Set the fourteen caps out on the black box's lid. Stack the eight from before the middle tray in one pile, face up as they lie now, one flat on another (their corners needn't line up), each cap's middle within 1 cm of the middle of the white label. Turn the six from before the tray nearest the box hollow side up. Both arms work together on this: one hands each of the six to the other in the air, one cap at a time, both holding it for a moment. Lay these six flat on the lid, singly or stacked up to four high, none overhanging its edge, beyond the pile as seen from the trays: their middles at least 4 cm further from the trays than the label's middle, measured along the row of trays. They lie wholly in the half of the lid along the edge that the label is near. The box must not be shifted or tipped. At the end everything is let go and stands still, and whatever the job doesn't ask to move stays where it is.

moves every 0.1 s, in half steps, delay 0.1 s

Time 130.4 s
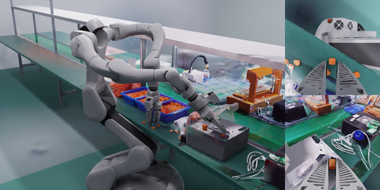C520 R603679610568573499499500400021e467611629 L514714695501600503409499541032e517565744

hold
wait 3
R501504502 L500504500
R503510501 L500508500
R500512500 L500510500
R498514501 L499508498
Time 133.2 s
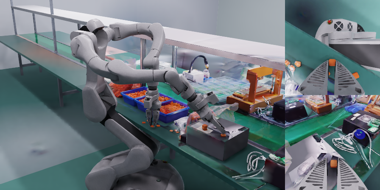C520 R602677612569573503499505400031e464613627 L513711694501600502409500541020e517563744

R399470549568506501500 L513414478497492510500
R380480562582506502500 L518408474495490515500
R368492565586506503500 L527406469491488516500
R368496571588506502500 L528404465490488519500
R374510569588508502500 L526404465490486519500
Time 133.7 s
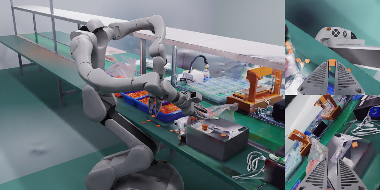C520 R576663631573549548496573431031e441624617 L514688687486599498407487534020e515550750

R382520568588512502500 L526404465490486519500
R394530566590516502500e384594544 L525406468490486519500
R400538566590518502500e388594566 L526406465490488519500
R404540575592518501500 L523416468491490516500
R406536574593518498500 L520426472490490514500e500494511
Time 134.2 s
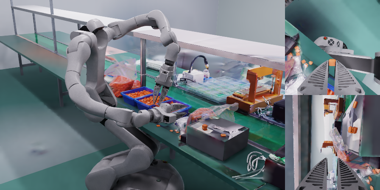C520 R552663647581502559495600504031e415643627 L519666680469594488407473525020e514544754

R409530573593520498500 L515450482495494508500e503498509
R413524570593522498500 L509476495498494505500
R413518572593522498500 L503492501
R413518576593520498500 L501496502
R421508575588518496500
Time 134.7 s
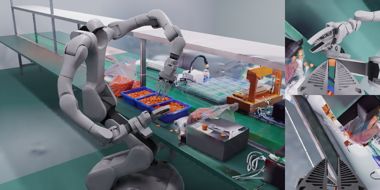C520 R530668664588462528505566575031e395656654 L521660677466593483407471523020e514543755

R429502568582518496500 L496498501
R454488549561514497500 L496498501
R474480535540508498500 L497498503
R491480516519504500500
R499488509506502500500
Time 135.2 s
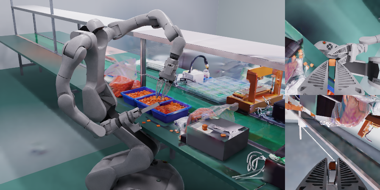C520 R520665675589454501514529595031e386657675 L521660677466593483407470523020e514543755

R502494499
Re497500492
Re497500491
R502498495
R502496495
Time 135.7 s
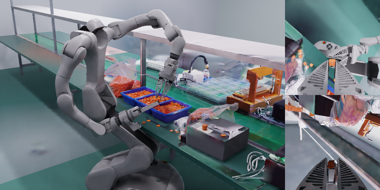C520 R520665676589454500514527595031e384657675 L520660677466593483407470523020e514543755

R502496495
R502498495
hold
hold
hold
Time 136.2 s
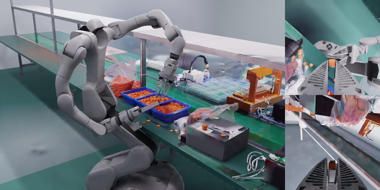C520 R520665675589454499515527595031e384657675 L520660677466593483407470523020e514543755

hold
R501492502
R501482504500498500500
R503484508
R503486508
R503490508
R502496506
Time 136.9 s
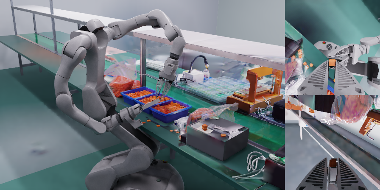C520 R522660675588453500514527595031e383657675 L520660677466593483407470523020e514543755

R499500504501498502495
R499502504501498502495
R499504504501500502494
R499504503500500500494
R499504503500500500495
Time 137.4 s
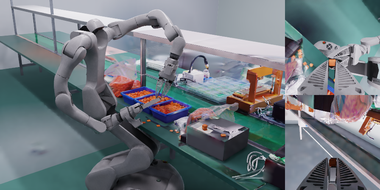C520 R522659676589454500514526596023e382656675 L520660677466592483407470523020e514543755

R499502503498500501494
R501500502498500501494
R499500503500500500495
R499500503500500500495
R498500501500500500507
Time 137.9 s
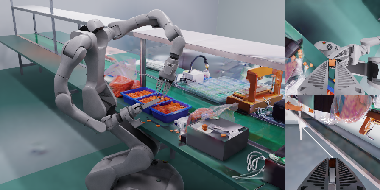C520 R522660676589454500514526596021e382656675 L520659677466593483407470523020e514543755

hold
hold
R500500500500500500508 L502500499500500500514
L502500499500500500513
L502500499500500500509
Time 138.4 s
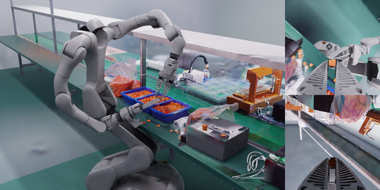C520 R522660676589454500514526595021e382656675 L520659677466592483407470523027e514543755

hold
hold
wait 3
R497504499
R497508499
R497520492494498500500
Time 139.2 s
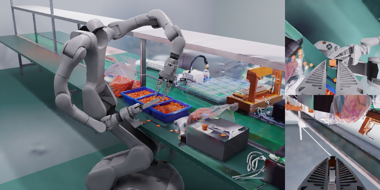C520 R521660676589454500514526596021e382656674 L521659677466592483407470523032e514543755

R499528485489498500500
R522524467468494501500
R545518454449488501500
R571508438426484501500 L499510504501506497495
R586500433411482502500 L499518509501512496495
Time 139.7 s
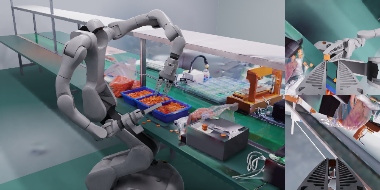C520 R528667669588459522505556583021e391656660 L521660678466593484407471524031e514544755

R594490426405482502500 L495548523502536487504
R596486425405480502500 L496576537502554476506
R598484424405480502500 L490600550504570471500
R599480422406482500500 L494610555505580466500
R602476423406482500500 L491614557504584464500
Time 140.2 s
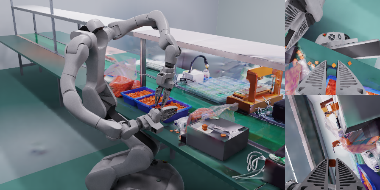C520 R548668655582493556493597523021e408648633 L522678687481598498421486560032e514546753

R599476428407480502500 L491614557502584465500e504520488
R603472425406480500500 L492608554502574470500e505528483
R606470421408482499500 L488608549502562476500
R614472414410486498500 L492586531502538487500
R619478410409490497500 L491566516502520495500
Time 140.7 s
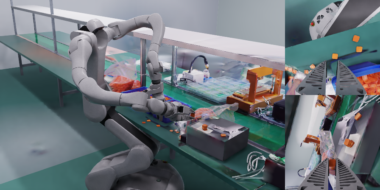C520 R573671635570550551492576436021e439627618 L524708702512599504472499596032e515552748

R621480410409490497500 L498540505499508498500
R622486409409492497500 L498522501
R616488420420494495500 L501508497
R606494434428492494500 L501502496
R572504459452494496500 L501500496
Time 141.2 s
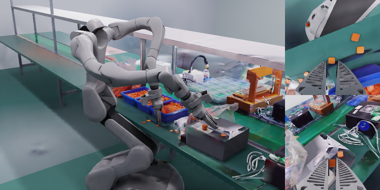C520 R595676614567574510497517401021e460613622 L523713703513599504476499597032e516556746

R550504484475496496500 L501500496
R523508494489498498500 L501500496
R511502502 L502498495
R504498501 L501498497
hold
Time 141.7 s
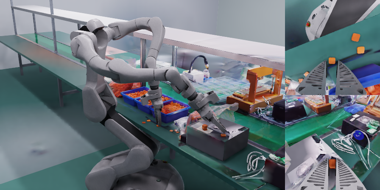C520 R603678610568573499499499400021e467611629 L523713703513599504476499597032e516557746

hold
hold
hold
R501506497 L500504500
R501510497 L500508500
R500514500 L500512500
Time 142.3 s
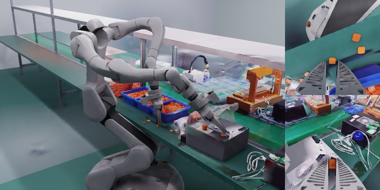C520 R603679609568573498499498400021e467611629 L523714703513599503475500597032e516557746

R499514504 L501512502
R499510504 L501510502
R499508504 L501506502
R501506502 L501506502
R501504502 L503506503
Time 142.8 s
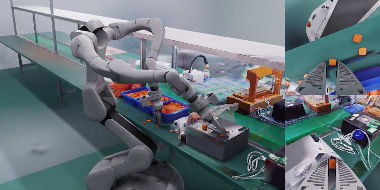C520 R603681609568573498499498400021e466612629 L523715702512599503475500597032e516558745

R501502504502500499514 L503504503501498497495
R501500504502500499512 L501504504502498499495
R499500504502500499507 L499504503500500500494
L497502503501500502494
L497502503500500500494
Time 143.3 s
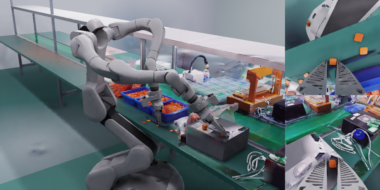C520 R603681610568573498499499400031e466612629 L524716702513599503475500597024e516558745

L499500503502500499494
L501500502502500499494
L501500502500500500494
L500500500500500500495
L500500500500500500495
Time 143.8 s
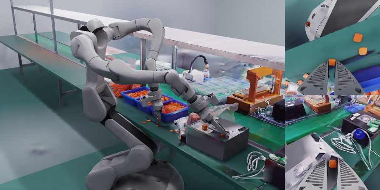C520 R603681610568573499499499400031e466612629 L524716703513599504475500597019e516559745

L500500500500500500507
L500500500500500500509
hold
L500502500
hold
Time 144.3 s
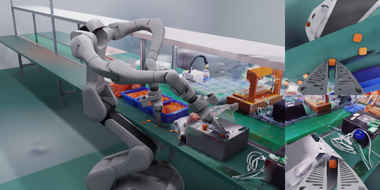C520 R603681610569573499499499400031e466612629 L524716703513599504475500597020e516558745

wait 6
R500496500 L499498498
R500494500 L499494498
R496482501503500501500 L497476497
R491468505506500500500 L494460494
R467456520525502499500 L497440486499492503500
R440458534544504499500 L499426479499486504500
R406474545564504500500 L502414471498470511500
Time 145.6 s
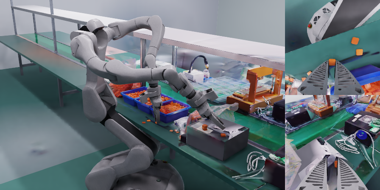C520 R598671616570571512498519402031e460614624 L521706700510599504471499596020e515552747

R384484557577504502500 L503408467498454518500
R371496561582506504500 L511406464497442522500
R369502566584506504500 L509408465496438525500
R374514569584508504500 L511410466497436527500
R380524569584510504500 L510410469497436527500
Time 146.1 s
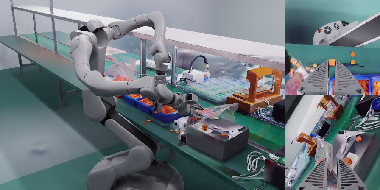C520 R574662632573547550496576435031e440624616 L519685692489599502435491575020e515546754

R388536572585514501500 L509410467497438527500
R394542572585518501500e373596561 L508412469499438526500
R396548576586518503500e377594583 L508422474498444524500e507502525
R398546588591518503500 L507432478499450520500e508504529
R403538586590520502500 L504460492499466515500
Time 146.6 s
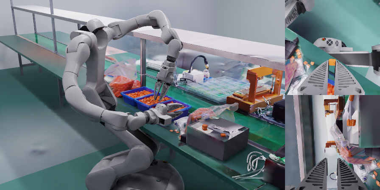C520 R550663649581500558495600507031e411644627 L519663683468594488410474534020e516544759

R405532583589520500500 L506482498500482506500
R406524583589520500500 L504492499501492502500
R407522589591520499500 L502496499
R415512588585518499500
R425506580578516499500
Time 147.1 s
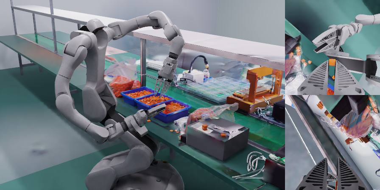C520 R527667668589463528504566575031e389656656 L519660682465592484408469523020e517545762

R451492560555512499500
R473484544536508500500
R491482522516504498500
R498490513
R502496506
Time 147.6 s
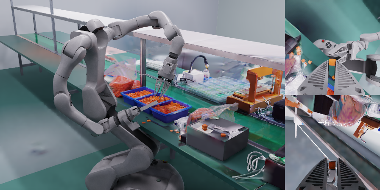C520 R519665679590456507510536593031e381656674 L519659682465592484408469523020e517545762

R501500504
R499500504
R499500504
R501502504
R501502504
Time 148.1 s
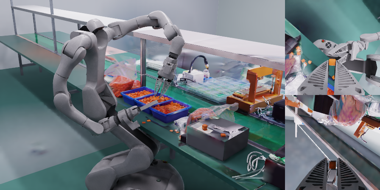C520 R519664679590456507511536593031e380656675 L519659682465593484408469523020e517545762

hold
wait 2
R501490504499504498500
R504482505499506498500
R503480508
R502484506
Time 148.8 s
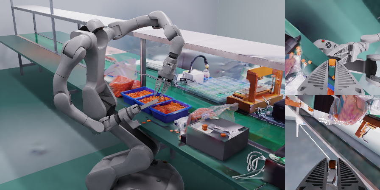C520 R520662680589455505513536592031e380656676 L519659682465593484408469523020e517545762

R503488501
R502492499
R501496497500500500495
R501500496500500500495
R499500496500502500494
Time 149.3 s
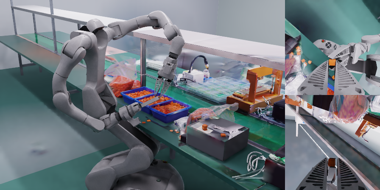C520 R520660681589456505513536592027e379655677 L519659682465592484408469523020e517545762

R499500498498500501494
R499500498498500501495
R497500499498500501494
R497502499500500500494
R500502500500500500495
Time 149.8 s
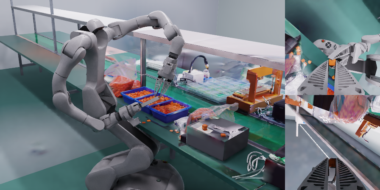C520 R520659681589456505513536592021e379655677 L519659682465592484408469522020e517545762

R500502500500500500495
R500502500500500500507
hold
R502502499498500501508 L502500499500500500514
L502500499500500500513
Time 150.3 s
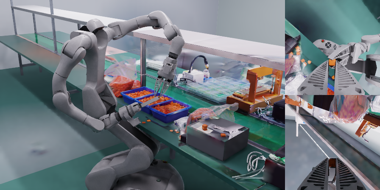C520 R520660681589455505513536592021e379655677 L519659682465592484408469522022e517545762

L502500499500500500508
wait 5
R497502499
R497506499
R497518491497500499500
R496524482493498498500
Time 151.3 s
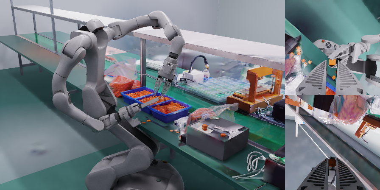C520 R520662681590456506513538592021e380656674 L519659682465592484408469522031e517545762

R519522463473494501500 L496508506499506498495
R541518449454490502500 L493514509499510496495
R568508435430484502500 L481536524498530490504
R587500428418480504500 L474558539496548484507
R599490420411478502500 L455578552495564481500
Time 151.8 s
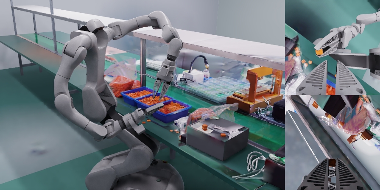C520 R529667670589465529504569572021e388656659 L517665686469594489410474537030e517545763

R599486422410478503500 L450590561496574476500
R602482417410480503500 L445594565495580474500
R601482419409480501500 L445594565496580476500
R601478421411478500500e635430409 L445594565496578476500
R603474425411478502500e646416426 L444596563496578476500e505520479
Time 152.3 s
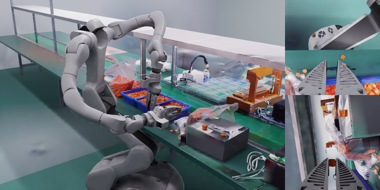C520 R553668652581507559492600500021e412646629 L507690703488599501449493586032e518548764

R601472427413480501500 L451588554495566481500e505530473
R600472424413482500500 L456586548497552486500
R595480421413486500500 L474568528499530492500
R590488421413488500500 L486554516499514498500
R584500427413490500500 L499532504
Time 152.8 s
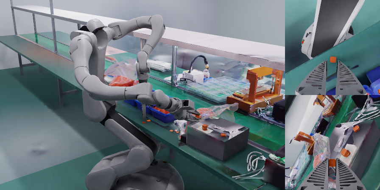C520 R575671632570555545493568427021e441627618 L500710714503600501492499600032e519554757

R583502430412490498500 L498518501
R575508443423492498500 L499508496
R568512454434494498500 L497504499
R546520475457494499500
R527520492477496500500
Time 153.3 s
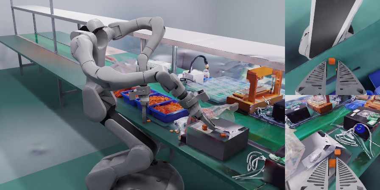C520 R591677614568573503498506400021e455618621 L500713715503600501493499600032e519557756

R510518498491498499500 L499500496
R504512505 L499500496
R498512505
R496512506
R496512506
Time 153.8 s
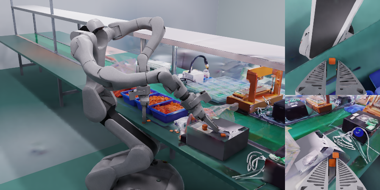C520 R594679613569572498499499400021e456619623 L500713715503600501493500600032e520557756

R496510506
R497508503
R497506503
hold
hold
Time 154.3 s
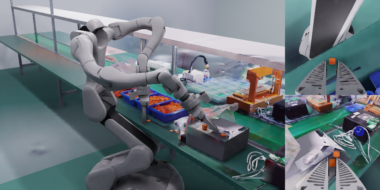C520 R594680613569573499499499400021e456619623 L500713715503600501493500600032e520557756

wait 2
R500504500 L499504498
R500510500 L497508499
R500512500 L500510500
R500512500 L504510501
R501510502 L505508502
R501508502 L504506501
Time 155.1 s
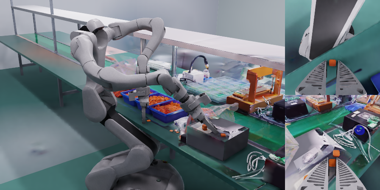C520 R594682613569573498499499400021e456620623 L499715714502600500493500600032e520559755

R501504502 L504504501
R500504500 L505504502
R501502502501500502514 L505502502501500497495
R501502502501500502511 L505502502501500497495
R503498501500500500507 L505502502501500497494
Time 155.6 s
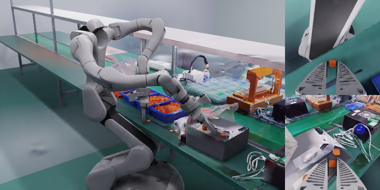C520 R594683613568573499499499400028e456620623 L499716714502600500493500600029e520559755

L504500501500500500494
L503500501500500500495
L503500501500500500494
L503500501500500500494
L503500501500500500494
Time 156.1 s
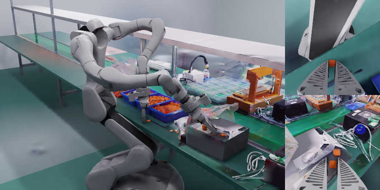C520 R594683614568573499499499400031e456620623 L499716715503600500493500600020e520559755

L503500501500500500495
L502500499500500500495
L502500499500500500507
hold
R500496500 L502496499499500498508
